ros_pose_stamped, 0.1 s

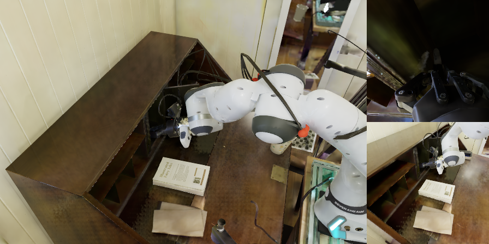R 794 -55 43, 91 32 -26, 17 -87 -46, 19. Camera 315 693 901, 27 -69 -67, -93 -37 0
pose: {position: {x: 0.7940, y: -0.0553, z: 0.0426}, orientation: {x: -0.792, y: 0.063, z: -0.554, w: 0.247}}
gripper: {position: 0.0189}

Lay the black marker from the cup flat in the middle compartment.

pose: {position: {x: 0.7927, y: -0.0547, z: 0.0262}, orientation: {x: -0.796, y: 0.070, z: -0.551, w: 0.239}}
gripper: {position: 0.0339}
